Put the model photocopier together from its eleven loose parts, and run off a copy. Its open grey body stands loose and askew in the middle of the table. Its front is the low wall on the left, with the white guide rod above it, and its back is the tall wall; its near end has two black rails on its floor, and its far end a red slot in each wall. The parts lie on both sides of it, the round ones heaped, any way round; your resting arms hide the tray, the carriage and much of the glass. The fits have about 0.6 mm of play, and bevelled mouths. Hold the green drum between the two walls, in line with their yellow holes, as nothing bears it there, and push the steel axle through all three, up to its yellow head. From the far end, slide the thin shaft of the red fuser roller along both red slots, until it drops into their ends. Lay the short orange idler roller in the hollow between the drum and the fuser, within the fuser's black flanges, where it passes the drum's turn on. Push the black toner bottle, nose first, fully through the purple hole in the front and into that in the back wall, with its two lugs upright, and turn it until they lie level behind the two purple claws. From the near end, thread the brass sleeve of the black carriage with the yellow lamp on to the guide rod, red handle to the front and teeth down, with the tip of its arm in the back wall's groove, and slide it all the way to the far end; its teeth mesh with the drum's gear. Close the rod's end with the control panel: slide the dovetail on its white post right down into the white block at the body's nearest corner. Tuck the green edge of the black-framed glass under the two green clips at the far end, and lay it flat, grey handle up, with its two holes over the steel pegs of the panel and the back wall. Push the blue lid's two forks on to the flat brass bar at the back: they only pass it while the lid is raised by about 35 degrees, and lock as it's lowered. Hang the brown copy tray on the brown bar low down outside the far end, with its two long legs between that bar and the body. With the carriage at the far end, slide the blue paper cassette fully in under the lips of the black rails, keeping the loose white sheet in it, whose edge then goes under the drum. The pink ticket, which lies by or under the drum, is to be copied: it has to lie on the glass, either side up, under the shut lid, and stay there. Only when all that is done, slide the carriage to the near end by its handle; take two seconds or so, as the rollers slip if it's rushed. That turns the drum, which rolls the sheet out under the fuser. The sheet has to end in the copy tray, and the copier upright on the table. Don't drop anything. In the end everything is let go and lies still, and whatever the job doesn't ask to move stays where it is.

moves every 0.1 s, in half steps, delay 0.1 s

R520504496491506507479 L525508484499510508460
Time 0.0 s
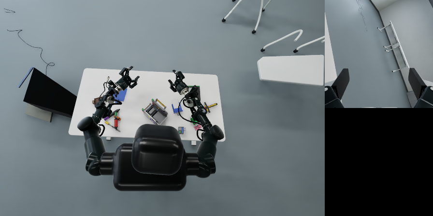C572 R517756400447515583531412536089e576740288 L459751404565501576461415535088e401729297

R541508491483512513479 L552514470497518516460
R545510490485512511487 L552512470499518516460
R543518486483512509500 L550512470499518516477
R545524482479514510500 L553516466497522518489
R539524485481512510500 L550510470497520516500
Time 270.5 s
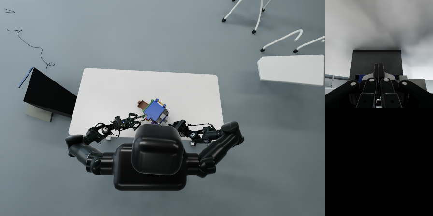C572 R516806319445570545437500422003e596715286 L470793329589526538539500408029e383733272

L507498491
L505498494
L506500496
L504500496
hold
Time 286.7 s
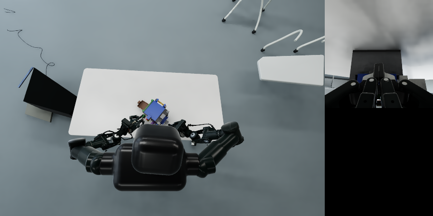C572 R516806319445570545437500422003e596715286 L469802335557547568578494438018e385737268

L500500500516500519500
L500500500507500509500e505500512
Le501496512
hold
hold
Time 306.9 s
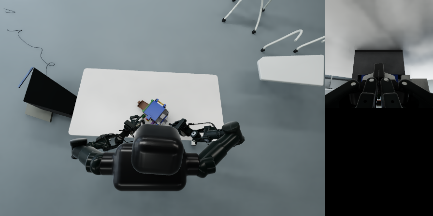C572 R517806320444571544438500421003e596714286 L469802335551547572578509438017e386738268

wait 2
L500502500
L500504500
L500504500500498500514
L500504500500498500511
L500502498500500500507
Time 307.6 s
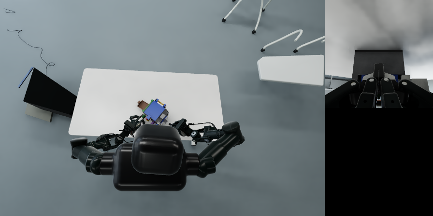C572 R517806320444571544438500421003e596714286 L469802335551547572579509439024e386738269

hold
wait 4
L489500485
L475500470
L477496464500508496500
L485492467501514492500
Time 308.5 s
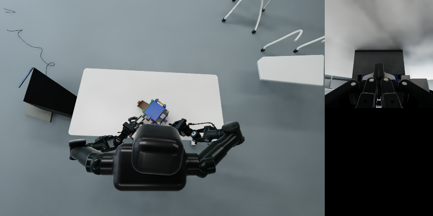C572 R517806320444571544438500421003e596714286 L467802331552546572578508438028e384736267

L498486478503522490500
L507484485503528490500e486470527
L509478493505530488500e491472533
L512476495507532487500
L509478493507530487500
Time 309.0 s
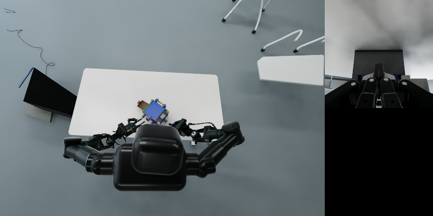C572 R517806320444571544438500421003e596714286 L468797325573537557561502421028e380730270

L511480493507530487500
L513480493505530488500
L515478493505530486500
L510486499505518492500e508512499
L504496504e503512490
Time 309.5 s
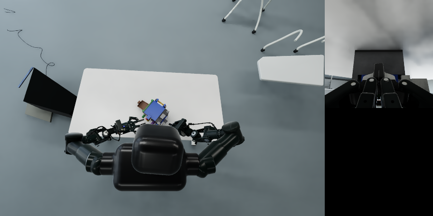C572 R517806320444571544438500421003e596714286 L471792322590525537538500407028e381729274

L500500502
hold
hold
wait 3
L509500507
L515500517
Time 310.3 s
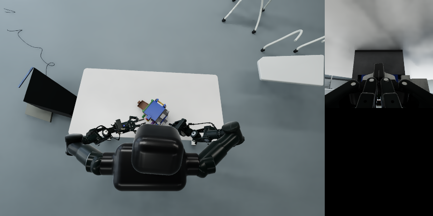C572 R517806320444571544438500421003e596714286 L472792322590524536537500407028e382731273

L518498523
L518498521e512518495
L517498517e509518489
L517500511
L514500501
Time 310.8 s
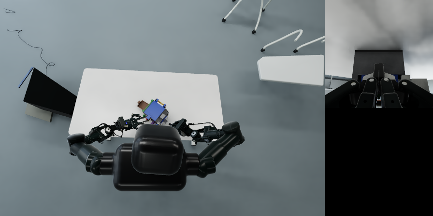C572 R517806320444571544438500421003e596714286 L476792327590524536537500407028e384734274

L512500495
L511498491
L511500489
L513500487
L515500487e501510486
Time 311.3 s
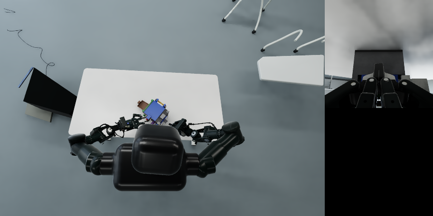C572 R517806320444571544438500421003e596714286 L478792327590524537538501408028e385735273

L515500485e503510484
L515500485
L517498485
L515498485
L511500489
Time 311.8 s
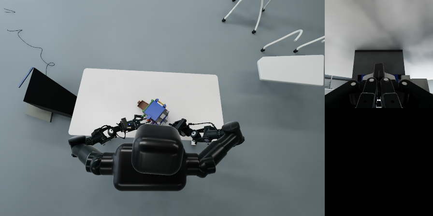C572 R517806320444571544438500421003e596714286 L480792325590524537538501408028e385736272

L509500489
L507500489
L505500492
L505500492
L505500492
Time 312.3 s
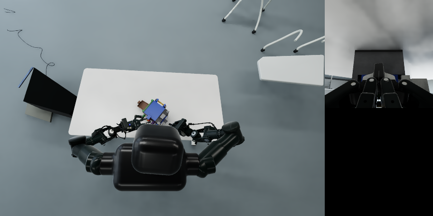C572 R517806320444571544438500421003e596714286 L481792324590524537538500408028e385736271

L505500492
L503500494
L503500494
L504500496
hold
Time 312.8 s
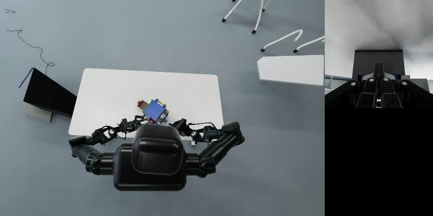C572 R517806320444571544438500421003e596714286 L482792323590524536537500407029e386737271

hold
hold
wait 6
L487500491
L474498482
L462500479
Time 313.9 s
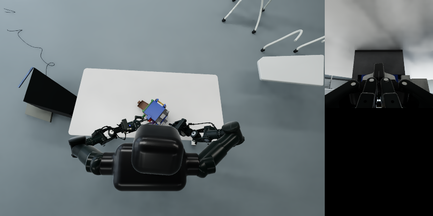C572 R517806320444571544438500421003e596714286 L481792322590524536537500407029e385736271

L457502484
L452506504492494499500
L452508524486492497500
L468510525479490494500
L483510517475486490500
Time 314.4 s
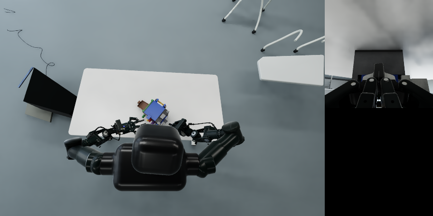C572 R517806320444571544438500421003e596714286 L471793322590525537540491409029e382733268

L491512509473486488500e507514483
L491514509471486488500e507514483
L491514511469484489500
L491514509471486488500
L491514509471486486500
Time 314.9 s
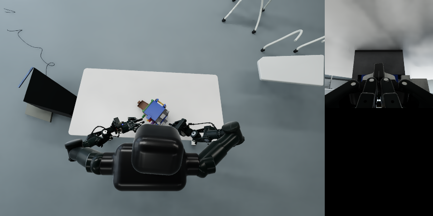C572 R517806320444571544438500421003e596714286 L468796324587525542548464420029e383736266

L491514509471486488500
L493514509471486488500
L493512509469486489500
L494508504483492493500
L494506504485492493500
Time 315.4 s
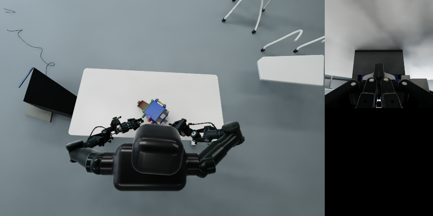C572 R517806320444571544438500421003e596714286 L467799326585528544551440439029e384737265

L493510509477488492500
L495510506481490494500
L495508506483490493500
L493510507477488490500
L493508507481492494500
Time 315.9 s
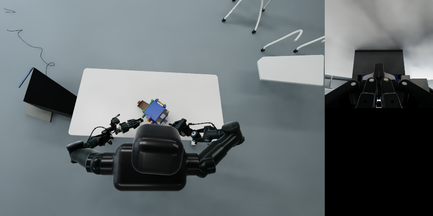C572 R517806320444571544438500421003e596714286 L466801328583529547551427455029e384738264

L496504504492496499500
L496502504
L496500502
L496500502
L496500502
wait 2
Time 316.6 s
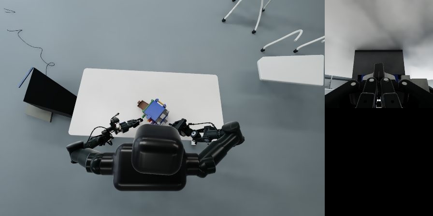C572 R517806320444571544438500421003e596714286 L465802328583531547551423461029e384738264

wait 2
L507500509
L513500517
L516498519
L513498517
L513500515
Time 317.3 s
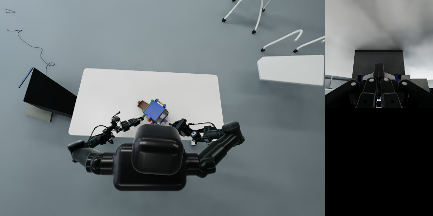C572 R517806320444571544438500421003e596714286 L466802330582531548551423461029e385739265

L513500513
L511498513
L511498513
L509498511
L506500505
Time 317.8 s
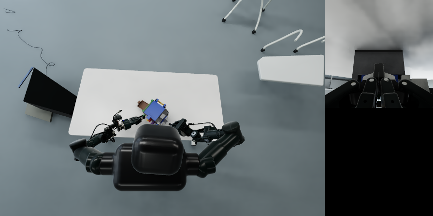C572 R517806320444571544438500421003e596714286 L469802334582531548551423461029e387740267

hold
hold
hold
L502500500502502500482
L502500500502502500482
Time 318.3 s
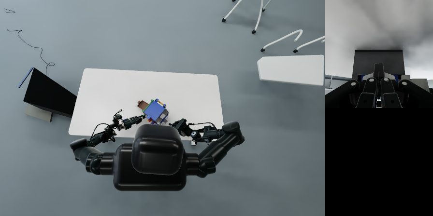C572 R517806320444571544438500421003e596714286 L469802334582531548551423461025e387740267

L502500500500500500490
L500500500500500500493
L500500500500500500493
L500500500500500500493
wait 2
L500502500507500513490
L500504500516500527490
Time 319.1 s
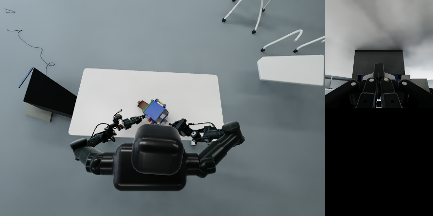C572 R517806320444571544438500421003e596714286 L470802334582531548552425460018e387740267

L498504500521500532504
L498504500521500530500
L498504502523500530490
L498504502523502530490
L498504500523500530504
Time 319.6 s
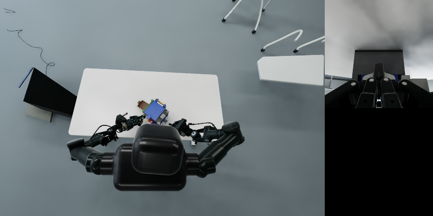C572 R517806320444571544438500421003e596714286 L469802335572542555569451447018e384737267

L498502500523500532500
L498502500521500530490
L498502500521502530490
L498502500523502530504
L500502498523500530500
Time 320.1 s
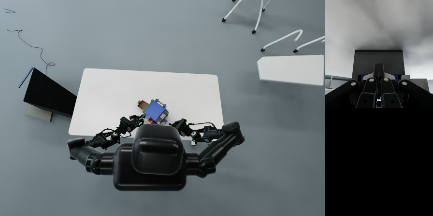C572 R517806320444571544438500421003e596714286 L469803335559548564578485439018e384736268

L500502498523500530490
L500502500522500528490
L500502498511500515504
Le503498510
L500502498500500502490e501496510
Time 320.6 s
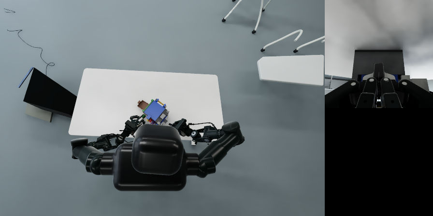C572 R517806320444571544438500421003e596714286 L469803335549548573578512439018e386739269

hold
L500502498500502500504
hold
L500502498500500500490
hold
